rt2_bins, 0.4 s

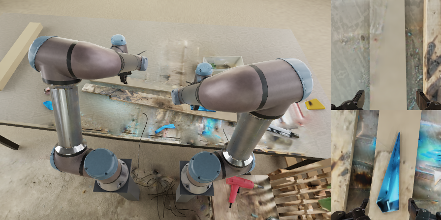R 433 -225 48, 0 0 -100, -100 7 0, 70. L 628 221 44, 0 0 -100, -99 17 0, 87. Camera -189 -41 976, 53 0 -85, 3 -100 2

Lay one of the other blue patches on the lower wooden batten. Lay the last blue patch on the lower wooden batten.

0 127 129 128 128 128 128 54 128 128 128 128 128 128 0
